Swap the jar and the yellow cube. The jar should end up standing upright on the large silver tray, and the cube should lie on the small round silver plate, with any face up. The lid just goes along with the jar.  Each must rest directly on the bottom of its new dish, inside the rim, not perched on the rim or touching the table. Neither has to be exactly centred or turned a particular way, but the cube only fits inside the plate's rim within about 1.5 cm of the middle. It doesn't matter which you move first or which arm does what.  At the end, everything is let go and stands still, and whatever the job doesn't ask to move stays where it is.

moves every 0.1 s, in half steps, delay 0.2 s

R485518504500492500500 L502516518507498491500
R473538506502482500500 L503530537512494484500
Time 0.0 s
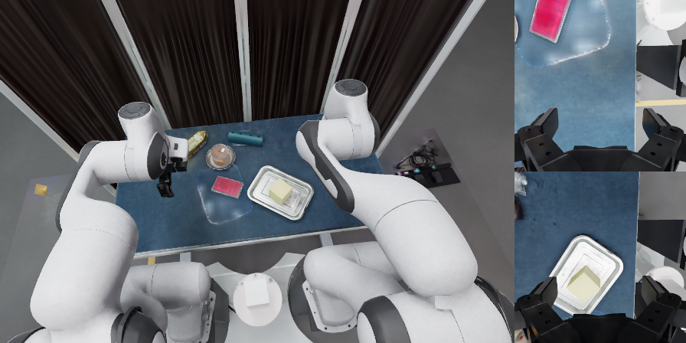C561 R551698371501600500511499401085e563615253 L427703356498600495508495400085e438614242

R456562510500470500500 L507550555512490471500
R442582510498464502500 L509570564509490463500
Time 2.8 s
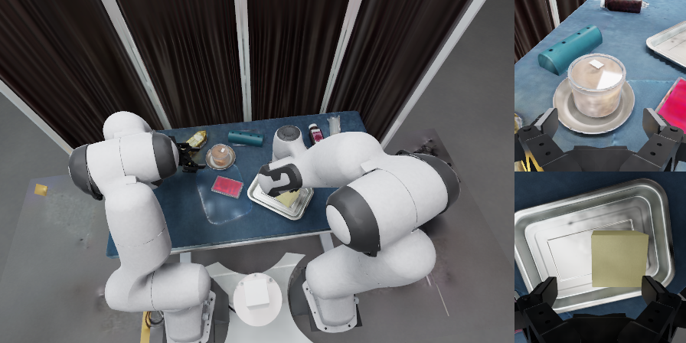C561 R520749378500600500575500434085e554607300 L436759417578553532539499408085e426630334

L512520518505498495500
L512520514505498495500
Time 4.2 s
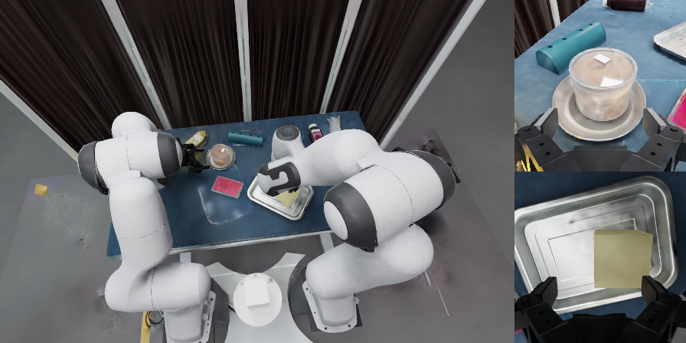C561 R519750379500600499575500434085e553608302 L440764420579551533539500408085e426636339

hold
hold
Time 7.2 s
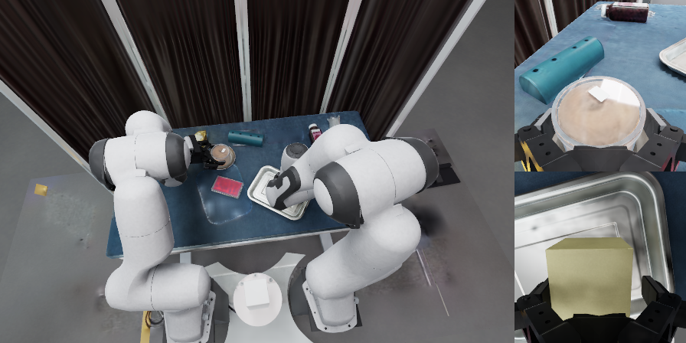C561 R527765374499600500574501433085e550610312 L456765425581548534539501408085e430637340

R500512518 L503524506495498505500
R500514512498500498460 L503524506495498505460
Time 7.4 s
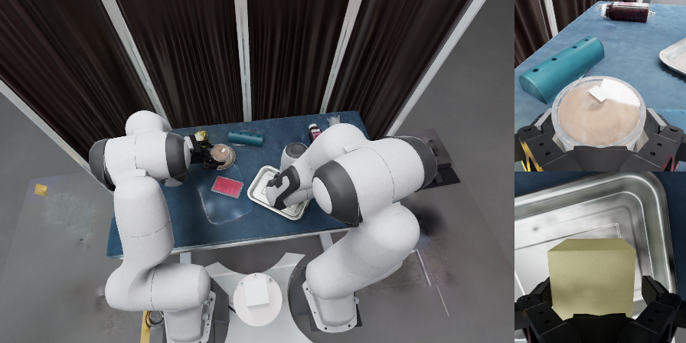C561 R526765374499600501574501433085e550611313 L455765425581548535539501408085e430637340

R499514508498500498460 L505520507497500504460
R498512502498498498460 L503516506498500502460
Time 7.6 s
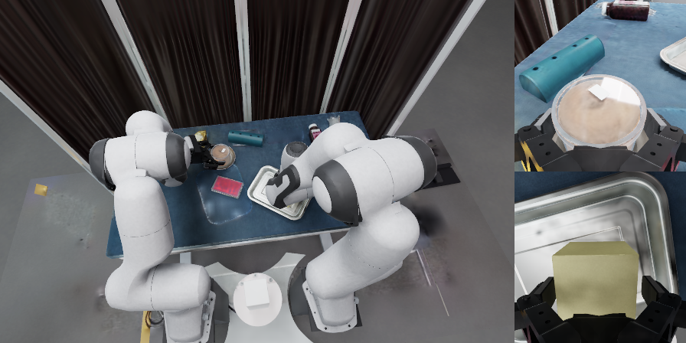C561 R527765376499600501574501433085e550611314 L455766425580549534539501408084e430637340

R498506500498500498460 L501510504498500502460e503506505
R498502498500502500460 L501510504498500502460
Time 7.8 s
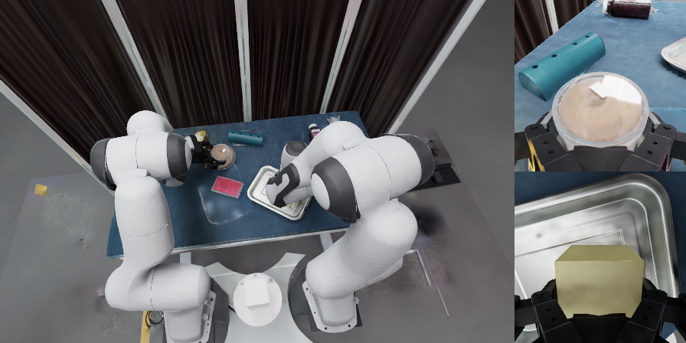C561 R527766377500600500575500433058e550611315 L456766425580549535540500408076e431637341

R498502498500502500460 L499510504498500502460
R498502498500502500460 L500510502
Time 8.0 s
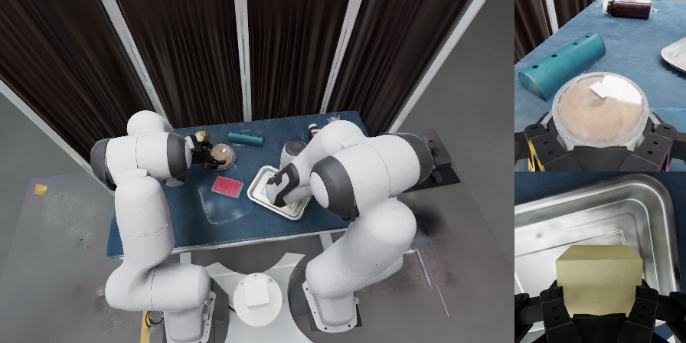C561 R527766377500600500575500434058e549612316 L456766426580549535540500408076e431637341

R498502498 L500510502
R498502498 L500510502
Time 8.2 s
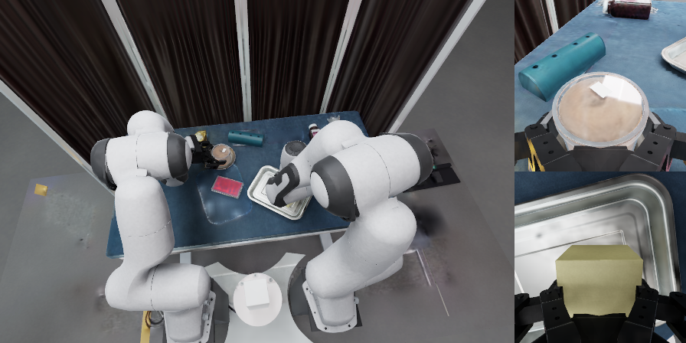C561 R527766377500600500575500434058e549612316 L456766426580549535540500408076e431637341

R498502498 L500510502
L500510502
L500510502
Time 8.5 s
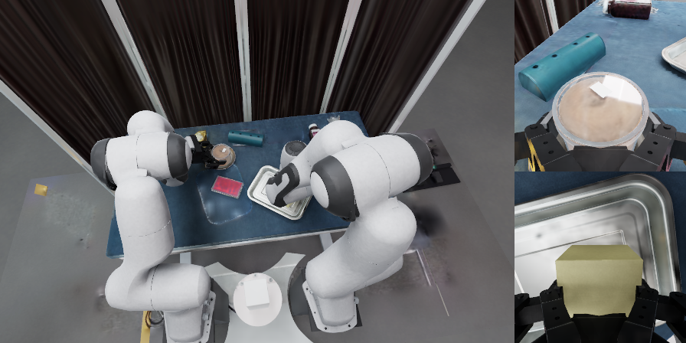C561 R527766377500600500575500433058e549612316 L456766426580549535540500408076e431637341

L498510500
R500476498 L498482500
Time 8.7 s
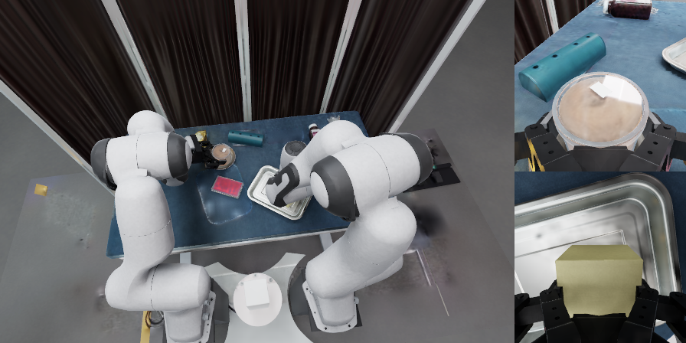C561 R527766377500600500574500433058e549612316 L456766426580549535540500408076e431637341

R500450498 L498454500
R500408502 L503410494
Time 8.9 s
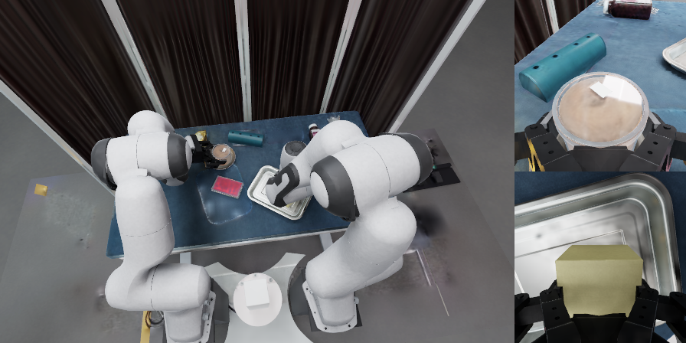C561 R527766377500600500574500433058e549612316 L456766426580549535540500408076e431638341

R503368506 L508368489
R513348536502502500490 L537348465
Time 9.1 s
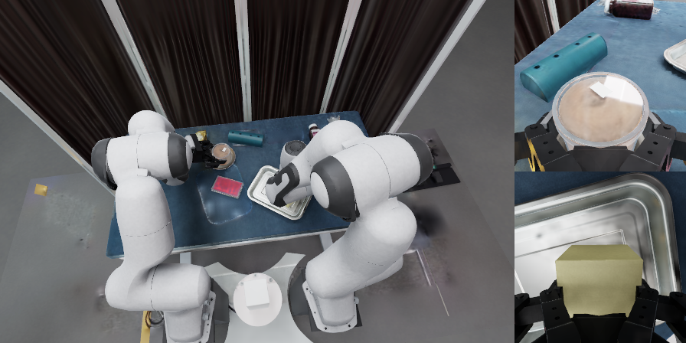C561 R526765377500600500574500433058e550611315 L456765427579550535540499409076e431637340

R516374530 L532370456
R526384548 L554382427
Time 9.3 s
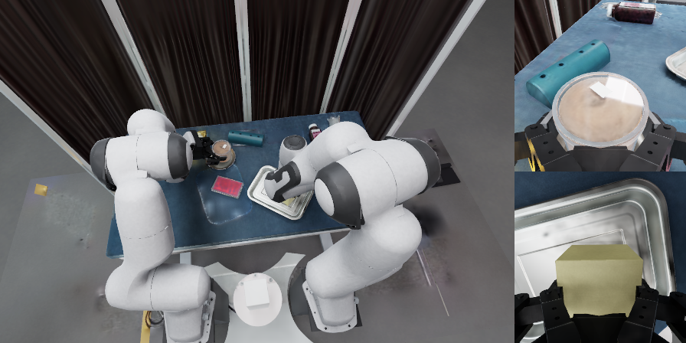C561 R526757379501600498574498433058e552609308 L458757429579550535541499409076e432633337

R533424557502502502490 L565418412
R537448572 L575442407
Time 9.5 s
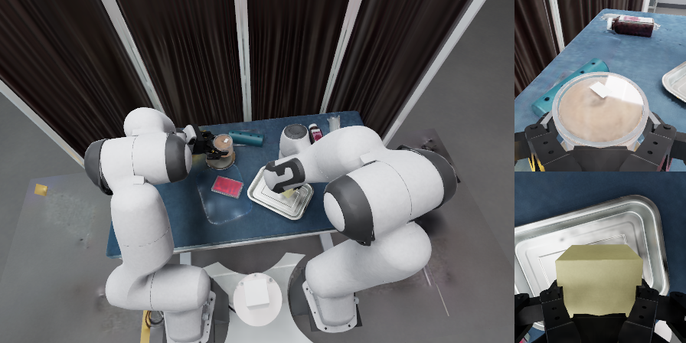C561 R527748383501600500573500432058e554608302 L461750428579550536541500409076e434628332

R537466582498500500490 L581456408
R530480565 L560462428
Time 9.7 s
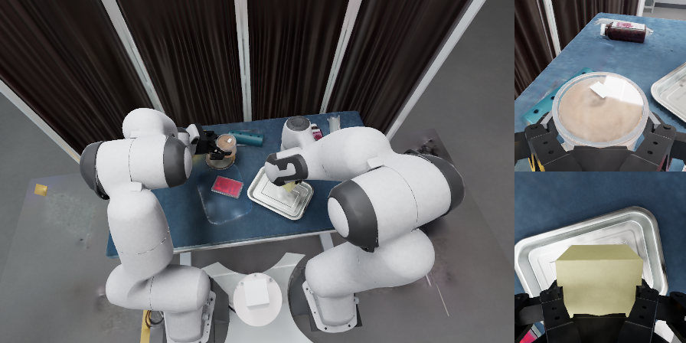C561 R528745387500600501572500430058e555607301 L465747424579551534540500408076e435625329

R527488568 L558464431
R526492574496496501490 L560462433506500497490
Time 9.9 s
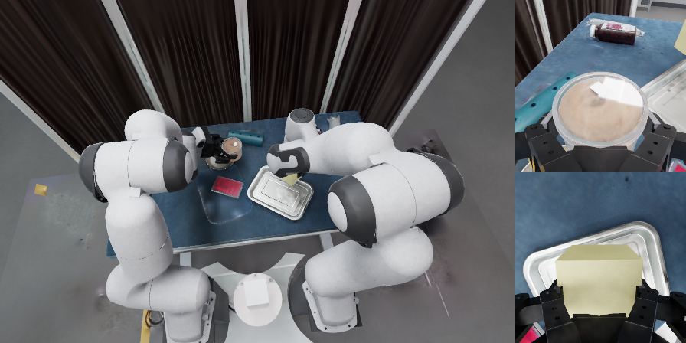C561 R531743394500600501570501429058e555608304 L473747418579552533540498408076e437622325

R531490585 L566462430508500497490
R527486570498496502490 L553462437508502499490
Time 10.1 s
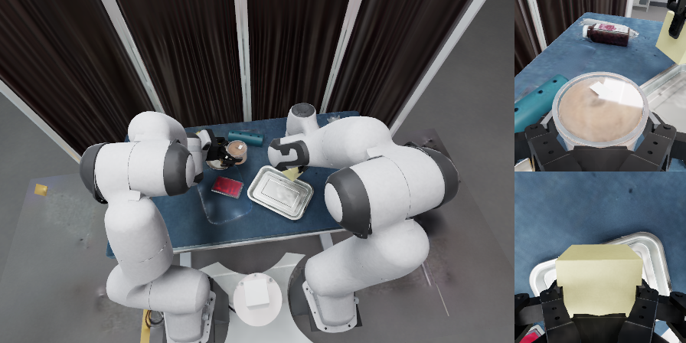C561 R532743397501600501570500429058e555609307 L476747416579552533540497408076e439621324

R527484570 L557460435508502499490
R524482572498498502490 L559460435510502499490
